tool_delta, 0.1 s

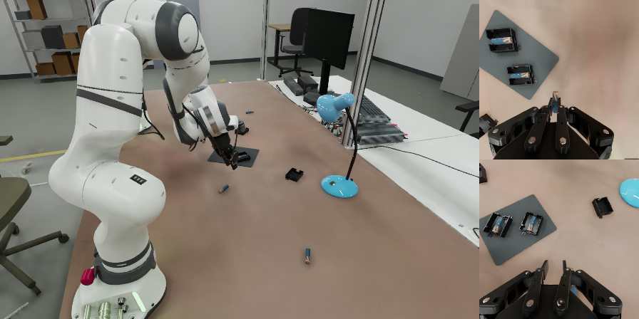R -34 634 989, 30 94 14, 66 -10 -74, 36. L -177 629 1212, 0 100 0, -93 0 -37, 13. Camera 694, 0 53 85, 100 0 0

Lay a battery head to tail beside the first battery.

R475518490504489492501 L508490502500500474487
